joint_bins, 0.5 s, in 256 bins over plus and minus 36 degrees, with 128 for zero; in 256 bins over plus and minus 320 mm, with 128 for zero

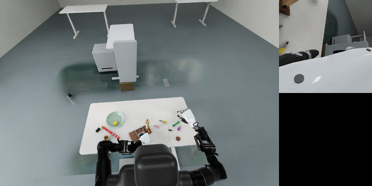R joints 14 -46 75 78 -109 -26 30, 478 -309 314, 54 73 -43, 51 12 85, 25, tips -26 118 185, -32 167 206, -38 125 157, -59 130 148, -79 136 140. L joints -64 6 16 -80 130 -9 23, 367 -12 23, 22 10 -97, 40 -92 0, 28, tips 10 116 196, 12 178 203, 23 127 151, 45 133 146, 66 138 140. Camera -45 34 1238, 65 -2 -76, -5 -100 -2

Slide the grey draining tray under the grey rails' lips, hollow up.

128 128 128 128 128 128 128 78 128 128 128 128 128 128 128 128 128 128 128 128 128 128 128 123 129 133 140 123 140 119 93 128 128 128 128 128 128 128 128 128 128 128 128 128 128 128
